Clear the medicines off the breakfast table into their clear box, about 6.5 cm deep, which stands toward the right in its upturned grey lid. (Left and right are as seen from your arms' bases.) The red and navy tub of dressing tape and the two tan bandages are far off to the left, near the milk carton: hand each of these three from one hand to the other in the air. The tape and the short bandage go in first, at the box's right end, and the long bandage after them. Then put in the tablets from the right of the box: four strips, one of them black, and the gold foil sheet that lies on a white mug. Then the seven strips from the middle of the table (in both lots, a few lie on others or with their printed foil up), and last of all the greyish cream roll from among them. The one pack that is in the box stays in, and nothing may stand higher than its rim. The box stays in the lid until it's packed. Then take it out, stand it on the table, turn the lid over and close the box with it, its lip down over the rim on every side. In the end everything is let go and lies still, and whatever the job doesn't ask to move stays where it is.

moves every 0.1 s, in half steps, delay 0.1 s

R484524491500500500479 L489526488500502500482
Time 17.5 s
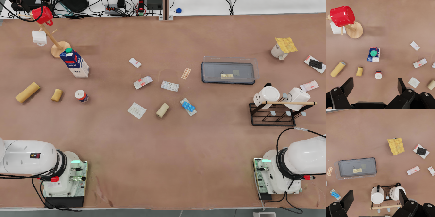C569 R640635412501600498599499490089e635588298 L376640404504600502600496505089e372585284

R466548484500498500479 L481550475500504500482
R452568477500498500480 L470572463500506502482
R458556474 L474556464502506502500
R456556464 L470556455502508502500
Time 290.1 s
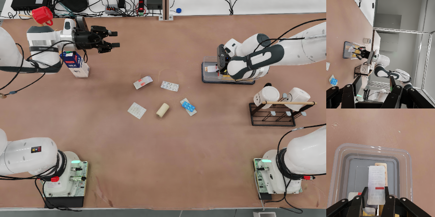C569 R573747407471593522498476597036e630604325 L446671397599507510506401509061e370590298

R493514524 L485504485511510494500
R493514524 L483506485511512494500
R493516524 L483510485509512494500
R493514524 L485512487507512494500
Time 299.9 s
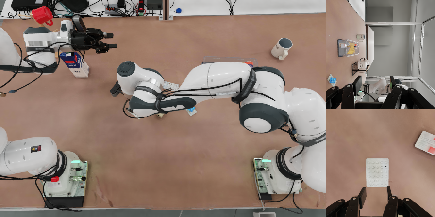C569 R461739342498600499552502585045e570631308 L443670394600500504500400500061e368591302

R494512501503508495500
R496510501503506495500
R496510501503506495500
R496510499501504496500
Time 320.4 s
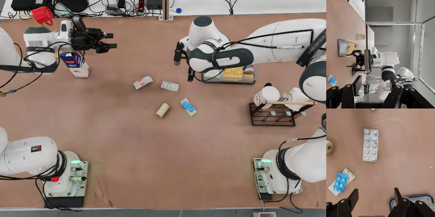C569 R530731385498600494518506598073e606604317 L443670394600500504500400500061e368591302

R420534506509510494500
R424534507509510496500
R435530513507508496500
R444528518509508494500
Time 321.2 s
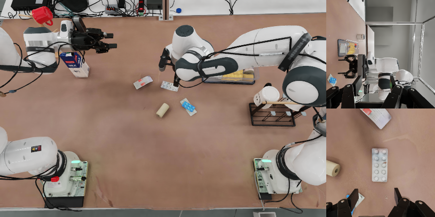C569 R514735380498600496523504597073e598610319 L443670394600500504500400500061e368591302

R471522520507506494500
R471522520507506494500
R471522520509506494500
R475522519509506492500
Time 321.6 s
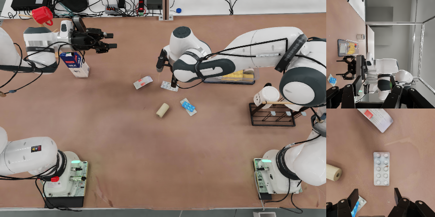C569 R511736379497600496524504597073e597611319 L443670394600500504500400500061e368591302

R480520520509504492500
R484518524507504494500
R487518525507504494500
R489516525507504494500
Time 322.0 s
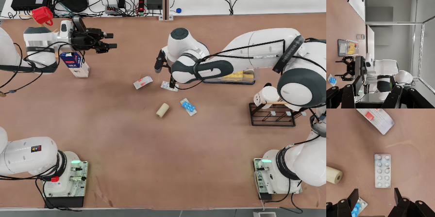C569 R509737379498600497524504597073e595612319 L443670394600500504500400500061e368591302

R489516525507504494500
R488516519505504495500
R489510515
R493504507
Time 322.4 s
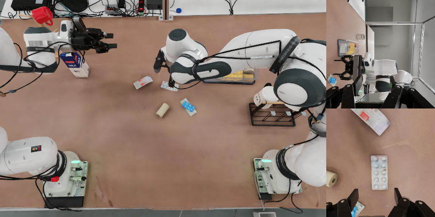C569 R508739381499600499526501597073e594614320 L443670394600500504500400500061e368591302

R499498504
R504494501
R506492499
R505494497
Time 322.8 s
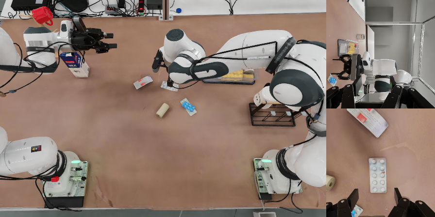C569 R507739382500600500527500596073e593616321 L443670394600500504500400500061e368591302

R505496495
R505496495
R505496495
R505496495
R505496495
R505496495
R505496495
R505498495
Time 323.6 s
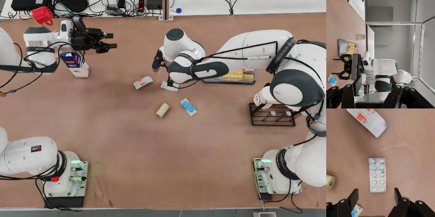C569 R507739382500600500527500596073e593615321 L443670394600500504500400500061e368591302

R505500495
R504500497
hold
hold
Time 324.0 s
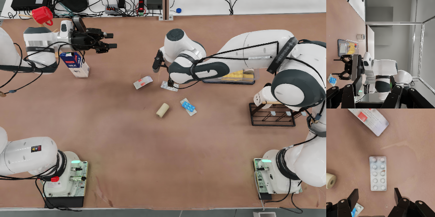C569 R508739382501600500526500596073e593615320 L443670394600500504500400500061e368591302

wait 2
R489526504500500502493
R481550508500500502493
R479552508500500502494
R473564510
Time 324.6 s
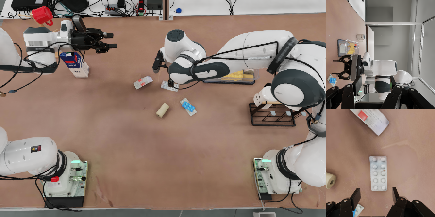C569 R508740381501600499526500596066e593615320 L443670394600500504500400500061e368591302

R470566514
R467562517
R467556519
R469550519
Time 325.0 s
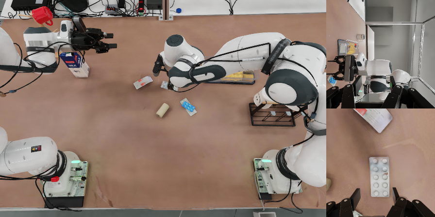C569 R508748380500600498526501596067e591619323 L443670394600500504500400500061e368591302

R471542518
R475534517
R475532517
R477532519
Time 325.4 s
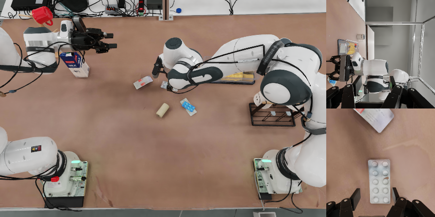C569 R507752381500600498526502596067e590622324 L443670394600500504500400500061e368591302

R479534517
R479534517
R479530517
R479524517
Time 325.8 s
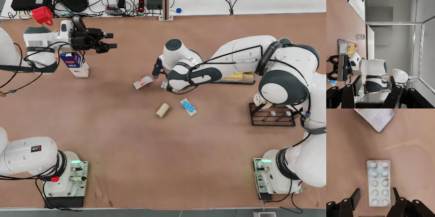C569 R506754381500600498526502596067e589623324 L443670394600500504500400500061e368591302

R479520517
R479516517
R479516517
R479516515
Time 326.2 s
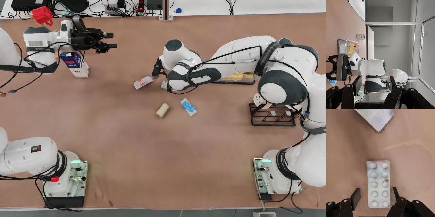C569 R506755381500600498526502596067e589624325 L443670394600500504500400500061e368591302

R480516512
R486514509
R491508506
R499502504
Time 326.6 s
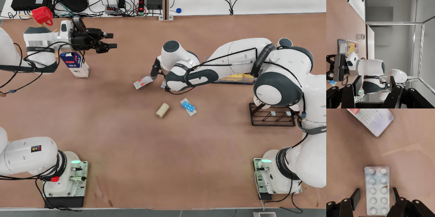C569 R504757382500600500526500597067e587627325 L443670394600500504500400500061e368591302

R502496502
R504494499
R504494497
R505494497
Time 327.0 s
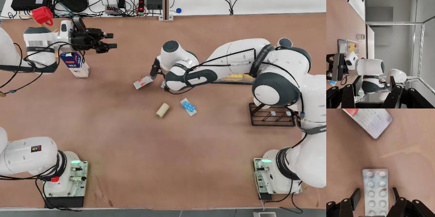C569 R503758383500600500526500596067e586628325 L443670394600500504500400500061e368591302

R505494497
R505494497
R505494497
R505494497
R505496497
R505496495
R505498495
R507500494
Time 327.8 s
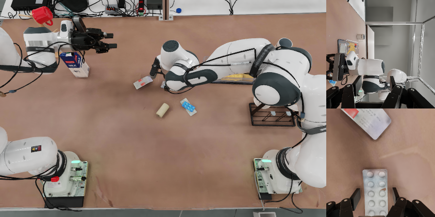C569 R503757383500600500526500596067e587627325 L443670394600500504500400500061e368591302

R507500494
R505500495
R504500497
hold
hold
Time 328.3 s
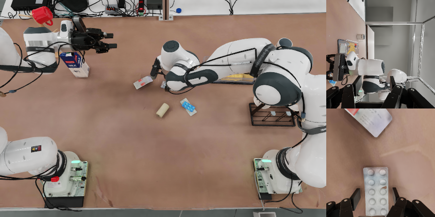C569 R504757383500600500526500596067e587627325 L443670394600500504500400500061e368591302

hold
hold
R498500498500502500460
R498500498500502500460
R498500498500502500460
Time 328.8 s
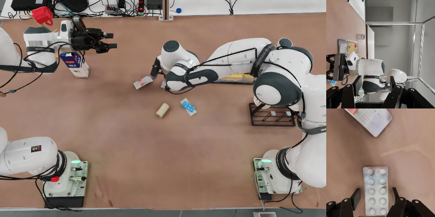C569 R504757383500600500526500596058e587627325 L443670394600500504500400500061e368591302

R498500498500500500460
R498500498500500500460
R498500498500500500460
R498500498500500500460
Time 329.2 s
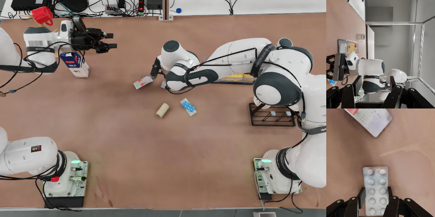C569 R504757383500600500527500596047e587626325 L443670394600500504500400500061e368591302

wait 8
R500472502
R500442502
R524414507496498499490
R545396511493496497490
R570408514489494498490
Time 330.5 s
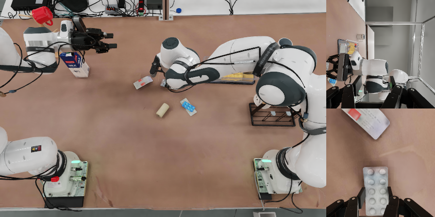C569 R505750384501600500527499596047e589623324 L443670394600500504500400500061e368591302

R587428515485492499490
R592450512484490501490
R568472504484492503490
R564476501484490503490
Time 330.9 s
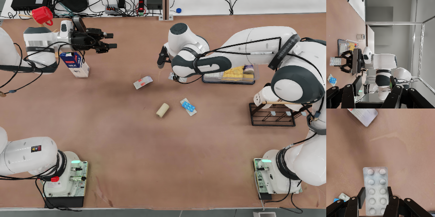C569 R515739388504600498525501597047e595616323 L443670394600500504500400500061e368591302

R564472501484490503490
R570466504484488503490
R554468503487490505490
R558466504487492505490
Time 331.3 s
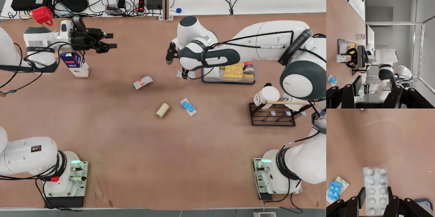C569 R527735391507599492522506597047e601612323 L443670394600500504500400500061e368591302

R562464506484490503490
R571460508482490504490
R554468505487492505490
R557468507487492507490
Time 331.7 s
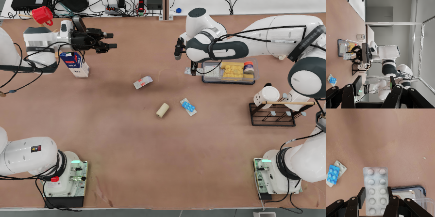C569 R537731393509599488519510598047e605610323 L443670394600500504500400500061e368591302

R560470506485490505490
R567468507485490505490
R574468513483490506490
R577470517483490506490
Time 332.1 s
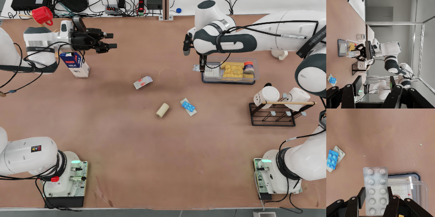C569 R549726395512598483516515598047e609607323 L443670394600500504500400500061e368591302

R557478511487490507490
R549486512487492509490
R548490513487492509490
R545498511487492507490
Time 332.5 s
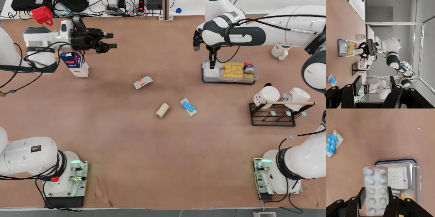C569 R560724398514597479513519597047e613606323 L443670394600500504500400500061e368591302

R541502512489492506490
R531514512491494508490
R521526512491494508490
R508546509493494507490
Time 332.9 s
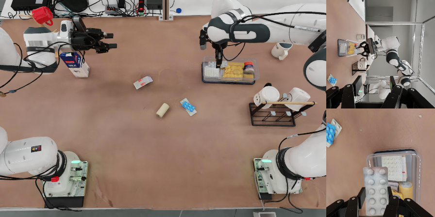C569 R569724399515596476511523597047e615606324 L443670394600500504500400500061e368591302

R499564506494496509490
R493574507496496509490
R490578510498496509490
R488576513500496508490
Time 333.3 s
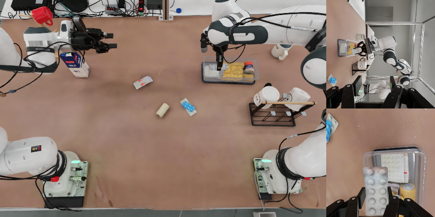C569 R570731398515595473511525596047e615608327 L443670394600500504500400500061e368591302

R487570515500496508490
R487552517502496508490
R489546517501496506490
R490542518501496506490
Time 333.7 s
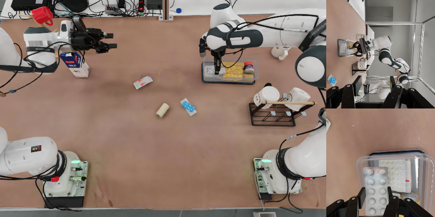C569 R569739398514595472511526596047e614612330 L443670394600500504500400500061e368591302

R490540518501496504490
R490536518503496504490
R490534520503496504490
R490532522503496504490
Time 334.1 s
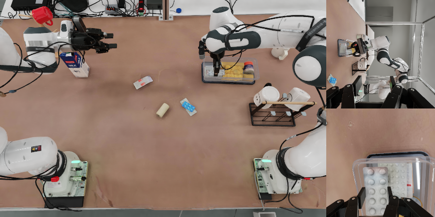C569 R569743398513595472511527596047e614614331 L443670394600500504500400500061e368591302

R492532522503496504490
R492534522503496504490
R492532522503496504490
R492526520503494504490
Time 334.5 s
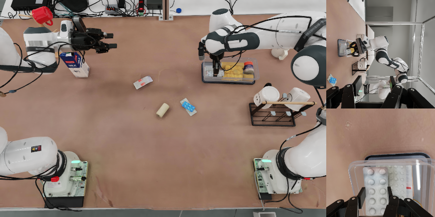C569 R569746398513595472511527596047e614615332 L443670394600500504500400500061e368591302

R492522520503494504490
R492518522503494504490
R492516522503494504490
R494516522503494504490
R494516522503494504490
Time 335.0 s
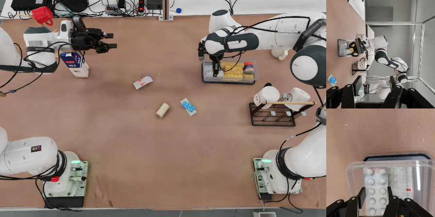C569 R569747398512595472510527596047e614615333 L443670394600500504500400500061e368591302

R494514520
R495510515
R494504509
R497500505
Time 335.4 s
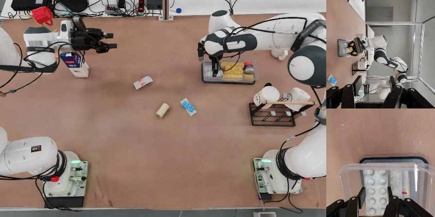C569 R568749400512596473508526596047e613617333 L443670394600500504500400500061e368591302

hold
R500496498
R502496498
R501496496
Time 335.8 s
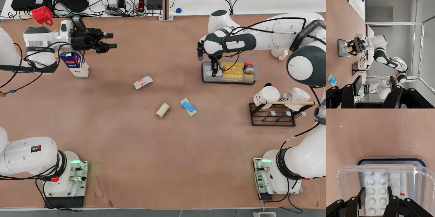C569 R568749401512596473507526596047e613617334 L443670394600500504500400500061e368591302

R501496496
R501498496
R501498496
R501498496
R501498496
R501498496
R501498496
R501498496
R501498496
R501498496
R501498496
R501498496500502500514
R502498498500502500508
R502498498500502500508
R502498498
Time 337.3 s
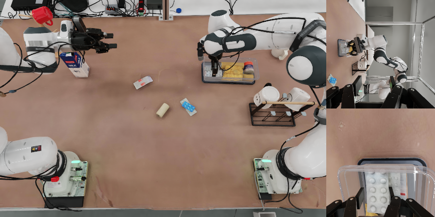C569 R568749401512596473507526596054e613617334 L443670394600500504500400500061e368591302

R502498498
R502498498
R499498496
R499498496
hold
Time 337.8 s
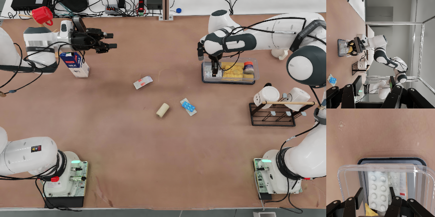C569 R568749401512596473508526596055e613617334 L443670394600500504500400500061e368591302

hold
hold
hold
hold
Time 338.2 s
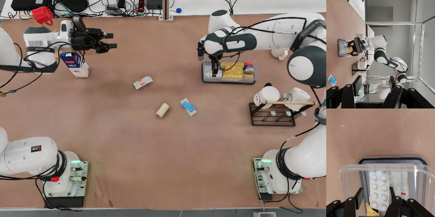C569 R568749400512596473508526596055e613617333 L443670394600500504500400500061e368591302

R502462502
R506426501
R502392489502504500500
R494374479504508499500
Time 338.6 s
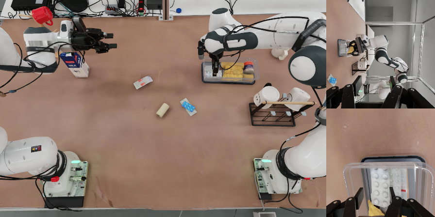C569 R568744400512596473509526596055e613614332 L443670394600500504500400500061e368591302

R479394457508518500500
R467420437510526500500
R460448426510528500500
R453474420512530500500
